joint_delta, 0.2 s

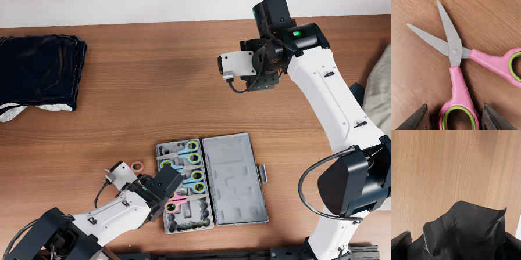R joints 15 112 107 -62 -6 -82, 443 -110 206, 34 21 -92, 92 11 37, 68. L joints -40 85 24 -26 -34 -82, 200 204 14, 39 39 -83, 69 -73 -2, 41. Camera 29 33 896, 36 -1 -93, -4 -100 0

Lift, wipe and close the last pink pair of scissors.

R500500500500500500460 L501500491504496498501
